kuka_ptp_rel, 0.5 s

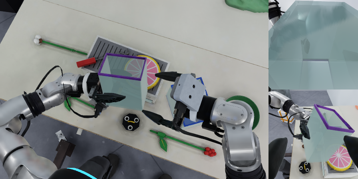R joints -87 -58 26 2 61 51 67, 272 -6 306, -7 93 -35, 100 7 -1, 81. L joints -37 72 -42 -7 84 10 48, 285 72 208, 32 -90 29, 91 20 -37, 68. Camera 135 -28 827, 24 11 -96, 44 -90 0

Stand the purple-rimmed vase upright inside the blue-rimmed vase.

R: PTP_REL {A1 0.03, A2 0.02, A3 -0.04, A4 -0.16, A5 0.11, A6 0.04, A7 -0.19}
R: GRIP(81.7)
L: PTP_REL {A1 -6.92, A2 -1.37, A3 -1.07, A4 6.23, A5 9.79, A6 -0.04, A7 10.08}
L: GRIP(27.8)
